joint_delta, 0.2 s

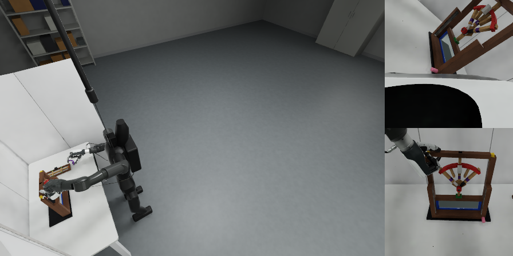R joints 11 -31 3 -24 -28 5 -11, 405 -261 164, 54 80 -26, 67 -21 72, 44, tips -61 120 175, -55 187 167, -41 122 106, -58 127 97, -85 124 93. L joints -111 42 -114 24 150 23 53, 580 87 354, 68 -73 -5, 1 8 -100, 17, tips -6 134 183, -6 171 179, 5 124 115, 24 130 113, 45 130 116. Camera -29 1224 1692, -37 -59 -72, -84 53 0

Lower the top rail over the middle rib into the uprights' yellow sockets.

R500500500500500500500506t500500500i500499500 L505505501499503505494483t500499500i500500500
